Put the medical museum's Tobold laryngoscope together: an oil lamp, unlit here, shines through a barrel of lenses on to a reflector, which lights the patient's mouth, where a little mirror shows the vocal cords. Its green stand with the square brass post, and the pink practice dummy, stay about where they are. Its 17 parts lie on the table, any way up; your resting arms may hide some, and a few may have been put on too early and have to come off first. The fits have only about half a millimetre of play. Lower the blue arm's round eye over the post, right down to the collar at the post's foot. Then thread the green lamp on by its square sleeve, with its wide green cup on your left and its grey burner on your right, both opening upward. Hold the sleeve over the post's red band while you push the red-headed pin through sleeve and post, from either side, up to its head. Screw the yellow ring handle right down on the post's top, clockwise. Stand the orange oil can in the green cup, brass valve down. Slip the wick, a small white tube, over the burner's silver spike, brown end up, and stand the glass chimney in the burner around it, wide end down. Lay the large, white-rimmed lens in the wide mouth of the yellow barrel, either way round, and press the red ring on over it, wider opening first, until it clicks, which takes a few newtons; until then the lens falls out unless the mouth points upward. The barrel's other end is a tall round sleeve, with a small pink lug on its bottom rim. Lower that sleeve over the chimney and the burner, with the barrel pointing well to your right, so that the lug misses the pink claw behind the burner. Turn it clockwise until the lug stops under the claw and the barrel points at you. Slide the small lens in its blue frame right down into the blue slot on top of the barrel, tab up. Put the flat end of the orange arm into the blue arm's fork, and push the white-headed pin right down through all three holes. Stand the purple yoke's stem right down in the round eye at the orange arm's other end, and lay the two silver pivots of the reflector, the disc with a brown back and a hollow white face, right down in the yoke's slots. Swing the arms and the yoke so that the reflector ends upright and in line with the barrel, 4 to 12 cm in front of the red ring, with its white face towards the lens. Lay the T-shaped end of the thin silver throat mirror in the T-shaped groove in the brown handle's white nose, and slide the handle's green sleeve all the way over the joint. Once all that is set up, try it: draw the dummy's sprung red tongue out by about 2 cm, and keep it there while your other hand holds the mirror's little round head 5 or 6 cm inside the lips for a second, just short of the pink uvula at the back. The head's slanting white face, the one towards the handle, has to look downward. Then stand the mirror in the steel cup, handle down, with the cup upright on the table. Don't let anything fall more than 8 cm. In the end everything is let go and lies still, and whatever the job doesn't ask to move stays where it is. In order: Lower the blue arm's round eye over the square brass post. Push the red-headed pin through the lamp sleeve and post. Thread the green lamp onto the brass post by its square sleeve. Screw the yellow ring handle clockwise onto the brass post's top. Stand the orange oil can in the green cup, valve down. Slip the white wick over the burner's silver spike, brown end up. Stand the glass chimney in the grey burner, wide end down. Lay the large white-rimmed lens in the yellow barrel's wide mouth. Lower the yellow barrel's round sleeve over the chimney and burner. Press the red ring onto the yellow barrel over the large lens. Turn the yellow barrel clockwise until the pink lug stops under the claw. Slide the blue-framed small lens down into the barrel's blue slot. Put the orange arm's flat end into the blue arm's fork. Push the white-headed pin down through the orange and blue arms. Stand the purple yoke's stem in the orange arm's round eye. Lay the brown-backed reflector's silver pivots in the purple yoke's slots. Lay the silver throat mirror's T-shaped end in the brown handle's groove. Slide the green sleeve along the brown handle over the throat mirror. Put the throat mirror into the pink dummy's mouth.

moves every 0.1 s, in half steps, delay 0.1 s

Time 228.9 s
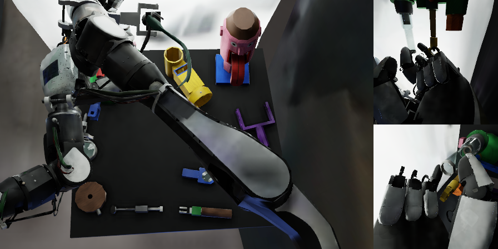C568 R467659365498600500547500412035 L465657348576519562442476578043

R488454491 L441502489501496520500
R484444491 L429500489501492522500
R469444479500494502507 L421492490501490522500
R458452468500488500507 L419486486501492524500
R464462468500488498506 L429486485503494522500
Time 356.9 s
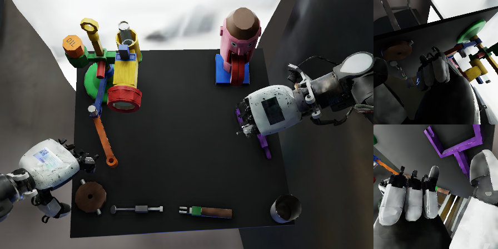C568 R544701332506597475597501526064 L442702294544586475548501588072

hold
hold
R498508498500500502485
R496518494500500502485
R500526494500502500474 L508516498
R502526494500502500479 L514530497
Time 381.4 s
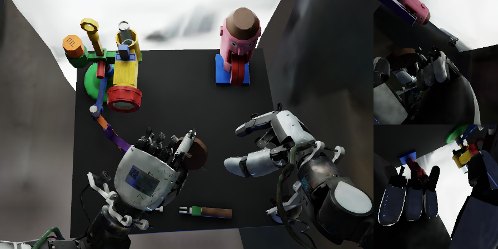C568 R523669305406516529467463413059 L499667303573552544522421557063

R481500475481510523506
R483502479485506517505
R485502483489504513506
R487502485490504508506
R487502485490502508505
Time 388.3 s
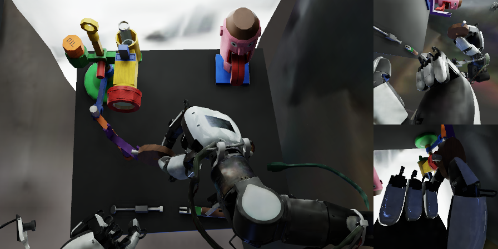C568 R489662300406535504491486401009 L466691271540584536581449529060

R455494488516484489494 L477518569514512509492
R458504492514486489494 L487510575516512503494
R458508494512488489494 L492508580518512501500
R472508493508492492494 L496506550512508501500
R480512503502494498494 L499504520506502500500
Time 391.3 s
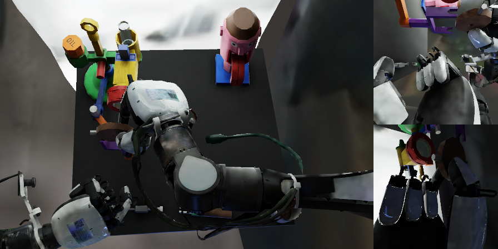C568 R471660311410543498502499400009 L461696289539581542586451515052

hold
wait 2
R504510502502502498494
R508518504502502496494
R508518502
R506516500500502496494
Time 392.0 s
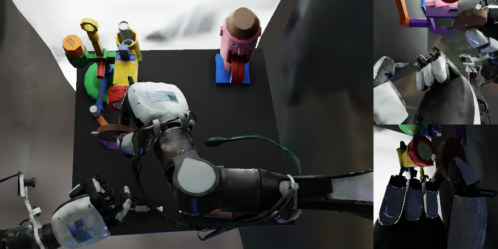C568 R471662311410545499502500400009 L461696289539581542586451515051

R504514502
R504516502500502496494
R502516500
R500516500
R498512500
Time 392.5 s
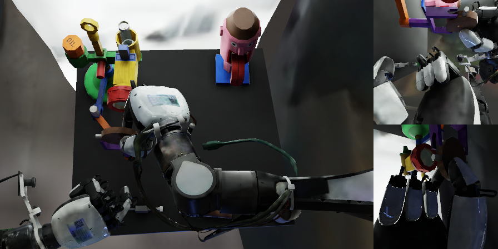C568 R472665311412547499501500400009 L461696289539581542586451515051

R500506498
hold
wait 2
R502504502
R504508504
R502512502
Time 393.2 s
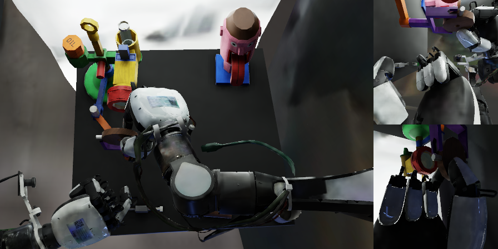C568 R472667311412547500500500400009 L461696289539581542586451515051

R500514500
R500514500
R500514500
R498512500
R498512498
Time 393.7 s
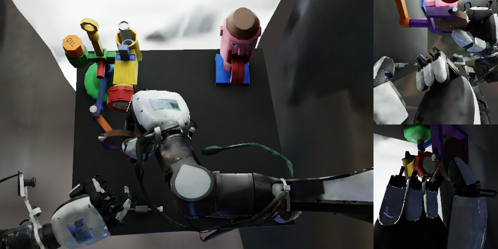C568 R472670312412547500500500400009 L461696289539581542586451515051

R498508498
R500504498
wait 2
R500502500
hold
R500502500500498500538
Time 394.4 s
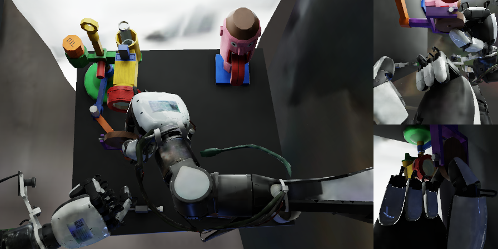C568 R472671312412547500500500400009 L461696289539581542586451515051

R500500500500498500538
R500500502500500500528
R500500502500500500517
R500500500500500500511
R500500500500500500508
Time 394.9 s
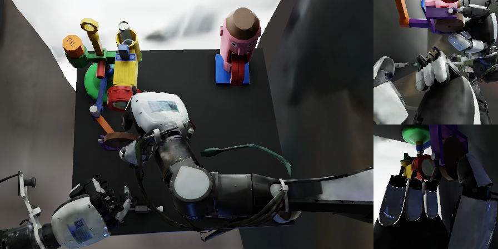C568 R472671311412547499501500400034 L461696289539581542586451515051

R500500500500500500506
R500500500500500500505
R500500500500500500505
R500500500500500500505
R510492498
R518486497
R528478501
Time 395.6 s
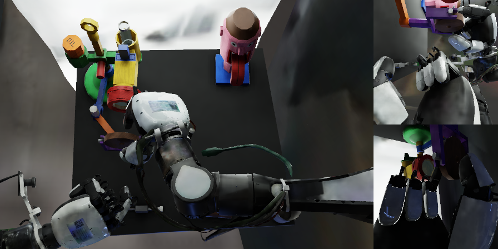C568 R472671311412547499501500400037 L461696289539581542586451515051

R534472502
R540468504
R544468506
R532478507
R518490505
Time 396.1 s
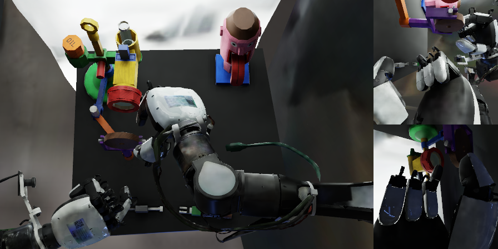C568 R480665311412547499501500400037 L461696289539581542586451515051

R506496502
hold
hold
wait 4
R530504493494502496500 L500498496490492498500
R557508483490504492500 L502498490480482495500
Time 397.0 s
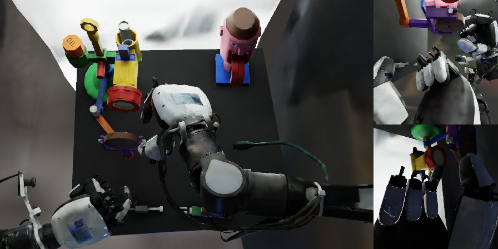C568 R482664311412547499501499400037 L461696289539582542585451516051

R556506489490506494500 L502496490482484495500
R545524486486510491500 L499494488482484495500
R537546476479512485500 L497496488482482495500
R527550471479510485500 L499496488484484495500
R519556467477510483500 L501496482480482493500
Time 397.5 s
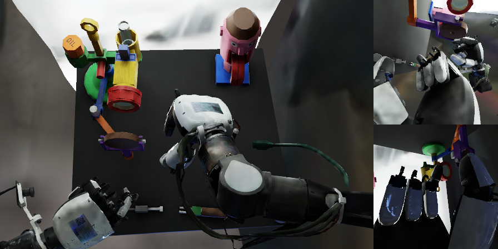C568 R492670307416555498494487401037 L462695286539586534579450536051

R512564465473512479500 L501496478476478491500
R503546474481506485500 L499498484484486495500
R503544470481506485500 L503500482484486495500
R506554462475510481500 L505500474478480491500
R505544468479508485500 L505500480482486493500
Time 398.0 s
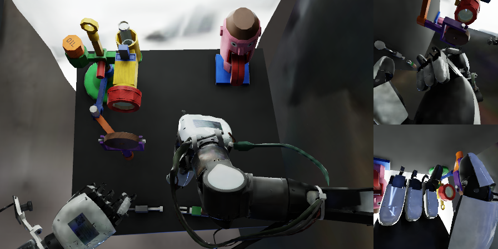C568 R495680301423563494485474405037 L462695283539588526570453553051

R503544468479506485505 L509500484481486489500
R506550464475510481505 L512502489477480485500
R510558454469514477505 L506500496475476485500
R506556450469512475500 L504498498475476485500
R499536468481506485500 L500496502486486493500
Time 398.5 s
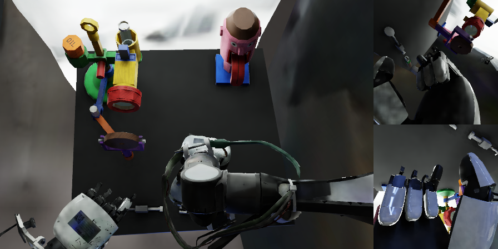C568 R499693291434574486469456416038 L464696278547587514553460575051

R493516484494500494500 L496496504488484493500
R496504496 L496496502479478489500
L496498502475474487495
L496496502475474489495
L496498502477474487500
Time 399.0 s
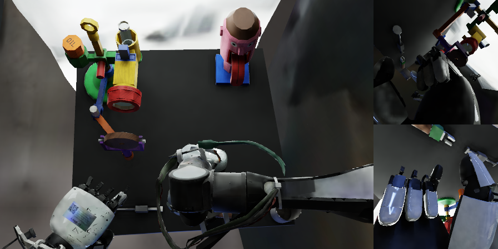C568 R498696288437575483466452419038 L463696278552585508537469587050

L498500502477476487500
L498504504475476485500
L498506508475476483500
L499514518477476483500
L501520526479478483500
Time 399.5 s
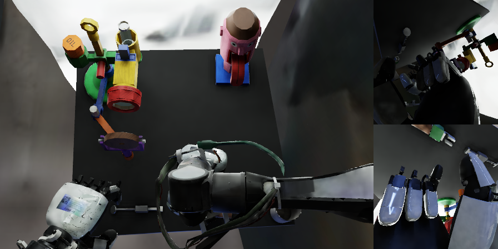C568 R498696288437576483466453419038 L463697279562578502513486598048

L503514520487486489500
L507514514494494494500
L513514511496496496500
L514516509496496496500
L512514507496496494500
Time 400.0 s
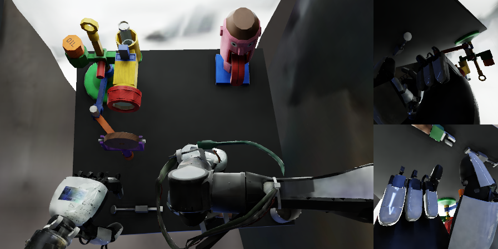C568 R498696288437576483465453419038 L464700282569573502502496600048

L510512508496498494500
L510512508
L510512510496498498500
L510510506
L506506504
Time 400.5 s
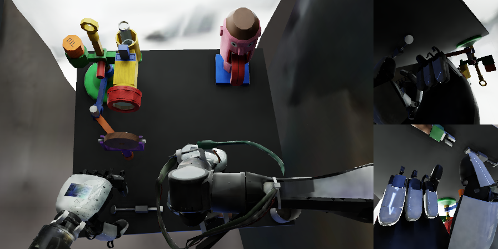C568 R498696288437576483465453419038 L466704284571571501499500600048

hold
hold
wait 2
L512512501502498498482
L522522503502498498482
L528526499500500498488
